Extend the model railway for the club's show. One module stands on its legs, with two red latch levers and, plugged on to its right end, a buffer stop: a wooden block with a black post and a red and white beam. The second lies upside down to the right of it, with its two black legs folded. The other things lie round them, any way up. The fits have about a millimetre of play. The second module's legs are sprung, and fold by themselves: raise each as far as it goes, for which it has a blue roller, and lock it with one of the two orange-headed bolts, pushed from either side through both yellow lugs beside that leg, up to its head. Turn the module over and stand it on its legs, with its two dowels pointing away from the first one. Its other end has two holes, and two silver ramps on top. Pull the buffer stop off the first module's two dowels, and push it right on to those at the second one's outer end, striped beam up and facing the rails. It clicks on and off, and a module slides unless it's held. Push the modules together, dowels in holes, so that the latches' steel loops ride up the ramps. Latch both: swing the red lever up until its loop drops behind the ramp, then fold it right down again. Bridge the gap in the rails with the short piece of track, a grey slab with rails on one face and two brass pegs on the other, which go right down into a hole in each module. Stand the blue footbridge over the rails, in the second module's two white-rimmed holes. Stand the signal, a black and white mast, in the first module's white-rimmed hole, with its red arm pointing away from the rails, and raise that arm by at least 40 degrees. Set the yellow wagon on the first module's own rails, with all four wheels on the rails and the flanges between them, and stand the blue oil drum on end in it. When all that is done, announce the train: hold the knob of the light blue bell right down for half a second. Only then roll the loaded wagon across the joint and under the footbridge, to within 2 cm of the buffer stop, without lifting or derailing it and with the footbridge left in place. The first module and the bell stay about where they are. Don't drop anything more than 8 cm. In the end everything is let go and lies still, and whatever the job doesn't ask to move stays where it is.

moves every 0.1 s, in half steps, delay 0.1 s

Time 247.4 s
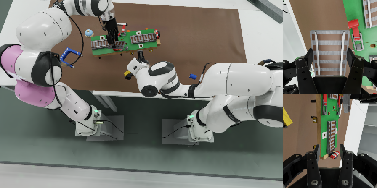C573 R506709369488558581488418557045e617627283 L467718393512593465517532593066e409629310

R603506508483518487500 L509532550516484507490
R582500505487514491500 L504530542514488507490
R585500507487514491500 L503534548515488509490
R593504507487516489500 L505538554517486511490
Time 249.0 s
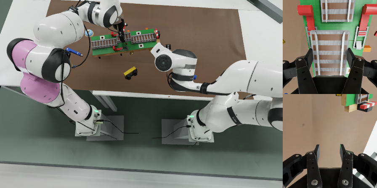C573 R551718374523580555495444583045e633629278 L476732417511599499484503599066e415630315

R544496497494506494500 L495530520504500508490
R538496498494506494500 L493530516502502506490
R536494498496506496500 L491530515502502506490
R534492498496504496500 L491530513502502506490
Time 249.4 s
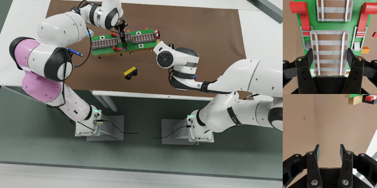C573 R555719374527582551497447585045e633630278 L476735418511599501482501598066e417630317

R534492498496504496500 L491530513502502506490
R534492498496504496500 L493528512502502506490
R528492498 L493524512500502506490
R522492497 L493518512500502506490
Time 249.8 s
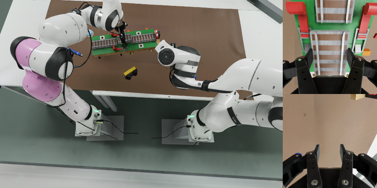C573 R558719375528582549498449586045e634630278 L476738418510599502482500598066e417631317

R518490495 L493514514500502506490
R516490495 L493512514
R516490495 L493512514
R516490495 L493512514
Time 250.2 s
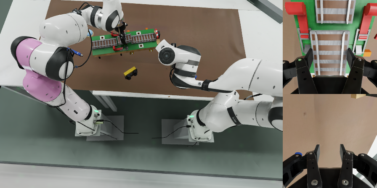C573 R559719375529583548498450587045e634630277 L476738418510599501482501598066e418631318

R512492495 L493510514
R508494498 L497506514
R504496498 L499502512
L500498508
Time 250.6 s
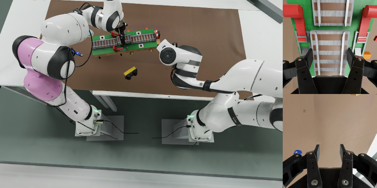C573 R561718374530582548498450586045e635630277 L475740419508600501482500598066e418631319

L500496504
hold
hold
L500498496
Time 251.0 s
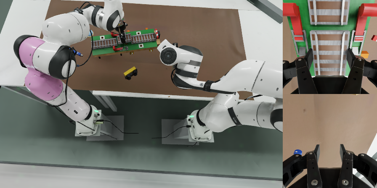C573 R561718374529582549498450586045e636630276 L475740420508600502482499598066e419631319

L500500494
L498500496
L498500496
L498500496
L498500496
L498500496
L500500496
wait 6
L500498498500502498490
L498502498
L496506498
L492508496
L490512497
L488512497
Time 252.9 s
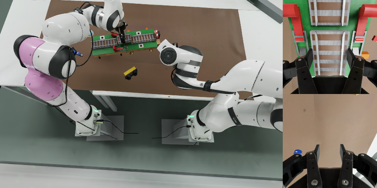C573 R561718374529582548498450586045e636630276 L475740420507600501483500598066e419631319

L490510497
L492506496
L496504498
L498504498
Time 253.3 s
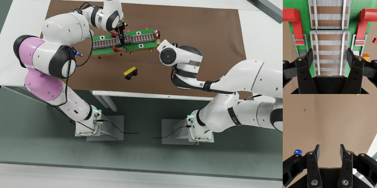C573 R561718374530582548498450587045e636630276 L474741420507600501483500598066e419631319

L498504498
L498504498
hold
hold
hold
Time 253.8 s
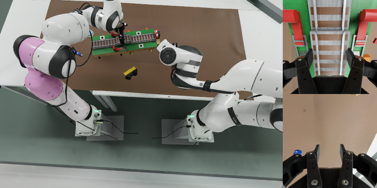C573 R561718374530582548498450586045e635630276 L473742420507600501484500599066e419631319

hold
hold
hold
hold
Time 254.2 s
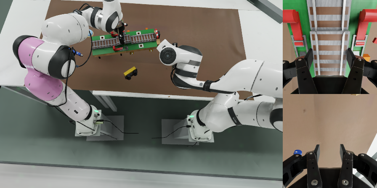C573 R561718374530582548498450586045e635630276 L473742420508600502484500599066e418631319

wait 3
L500502498
L500504498
L500506498
L500508498
L500510498
L500512498
L500514500
L500514500
L500512500
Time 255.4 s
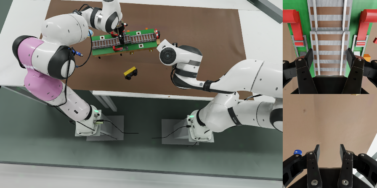C573 R561718374530582548498450586045e635630276 L473742420509600502483500599066e418631319

L500512500
L500510500
L500510500
L500510502498500504490
L502510502498500506490
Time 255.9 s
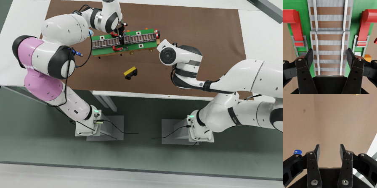C573 R561718374530582548498450586045e635630276 L473743419509600502483500599066e418631319

L502510504498500508490
L504510506499500510490
L504510506499500512490
L504512506499500514490
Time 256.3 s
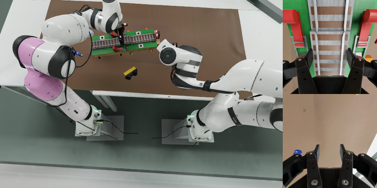C573 R561718374530582548498450586045e635630276 L473743419508600501484500599066e419631319

L506514506497500514490
L506518506497500514490
L506520506497498512490
L506524504497498512490
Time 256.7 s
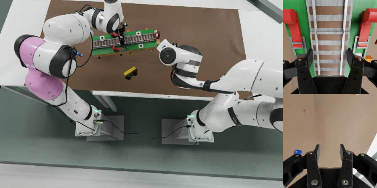C573 R561718374530582548498450586045e635630276 L473744419506600501484499599066e419631320

L506520504497498510490
L506518504497498510490
L506516504499498510490
L506516504499498510490
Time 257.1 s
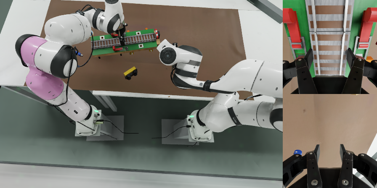C573 R561718374530582548498450586045e635630276 L473745419505600501484500599066e420632320

L506516504498498508490
L506516504496498508490
L506516504496498508490
L506516504496498508490
L506516504496498508490
L502508502498500504490
L500500498500500500490
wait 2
L500500498500500500514
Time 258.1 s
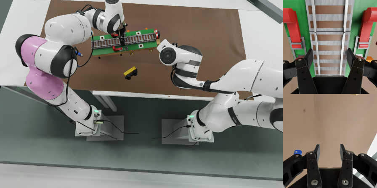C573 R561718374530582548498450586045e635630276 L473745419505600501484499599066e420632320

L500500498500500500514
L500500498500500500514
L500500500500500500510
L502496502
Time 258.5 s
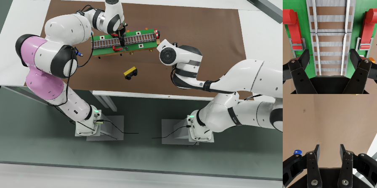C573 R561718374530582548498450586045e635630276 L473746419505600501484500599080e420632320

L502494504
L502494504
L502494504
L502494504
L502496504
L502496502
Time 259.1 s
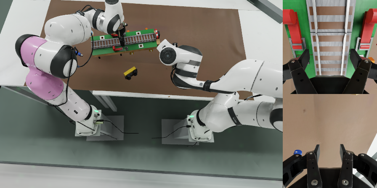C573 R561718374530582548498450586045e635630276 L473746419505600501484500599080e420632320

L502478502
L500460502
L500438500
L498424496
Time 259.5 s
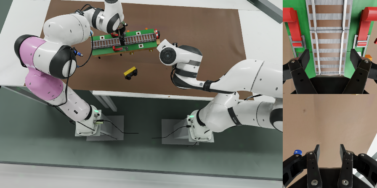C573 R561718374530582548498450586045e635630276 L474743420506600502484499599080e419631319

L482426493496502500500
L466436494496504498500
L437462492496510492495
L415484489495514486495
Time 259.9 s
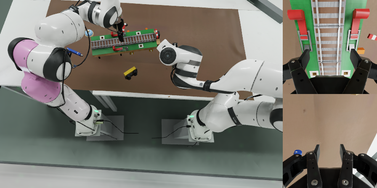C573 R561718374530582548498450586045e635630276 L472732420508600502485499599080e415630316

L407500485493514482495
L403508478493514480492
L406508473493516478492
L410506473495516476492
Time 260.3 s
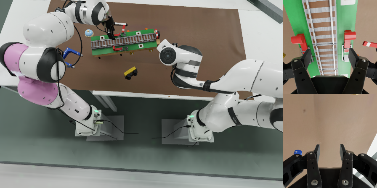C573 R561718374530582548498450586045e635630276 L458731421517599500493501600071e410629312

L410506473495516476495
L410506473493516476500
L412506473493516476500
L412506475493516476495
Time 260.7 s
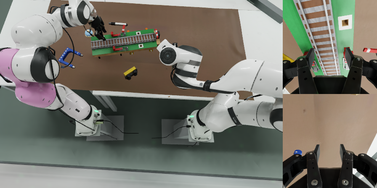C573 R561718374530582548498450586045e635630276 L443732419528596497501503600063e404629310

L415506477493516476495
L415506479493516476495
L415508481495516476495
L415508487495516476495
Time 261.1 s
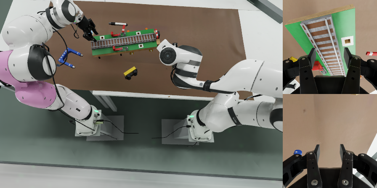C573 R561718374530582548498450586045e635630276 L428733417539592492510504599058e401629309

L413510493493516478495
L412514499493516478495
L410516505491518480495
L408520507491518482500
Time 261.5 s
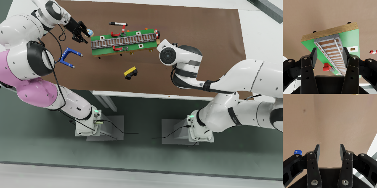C573 R561718374530582548498450586045e635630276 L415733413551586488518503598051e400630312

L406524509491518482500
L404526509491518482500
L404528509491518482500
L402532510491518484500
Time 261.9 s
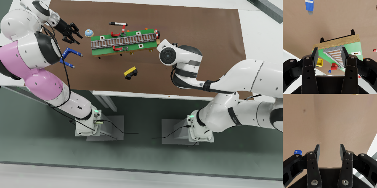C573 R561718374530582548498450586045e635630276 L401735412559579483527501596048e403632323

L404536509489518485500
L404538509489518483500
L412544509489516485500e483576625
L424548510491516486500e476574610
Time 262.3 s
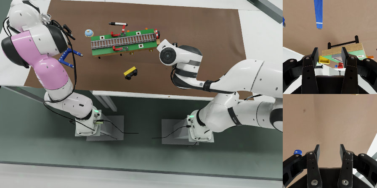C573 R561718374530582548498450586045e635630276 L387739411565572477534499594048e404638337

L440546509491514488500
L454536509491512488500
L467528510491510490500
L476526509492508494500
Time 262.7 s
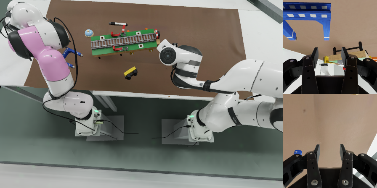C573 R561718374530582548498450586045e635630276 L377744411568568472539498592048e400646349

L484524509494506496500
L490524507494504496500
L492524504494504496500
L492524502494504494500
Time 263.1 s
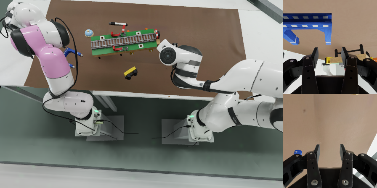C573 R561718374530582548498450586045e635630276 L375747412568567471541498591048e399650353

L490524503494504494500
L492522502494502496500
L494518504494502496500
L498512504494502498500
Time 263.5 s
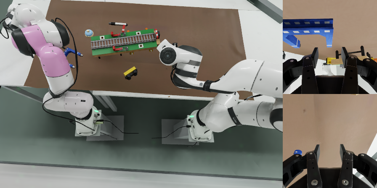C573 R561718374530582548498450586045e635630276 L373750412569566470542497591048e398651354

L500508504494502498500
L500506504494502498500
L500508502494502498500
L500508502494502498500
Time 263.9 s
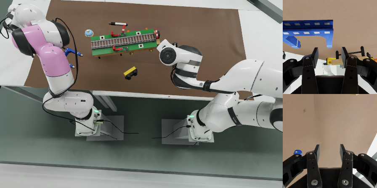C573 R561718374530582548498450586045e635630276 L373750412569566470542498591048e397652355

L500508502
L498506502
hold
hold
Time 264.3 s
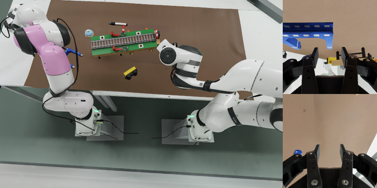C573 R561718374530582548498450586045e635630276 L373752412569564467543499590048e397654357

L502494500
L502494500
L504496500
L504496500
L504496498
L502496498
L502496498
L502496498
L502496498
L502498498
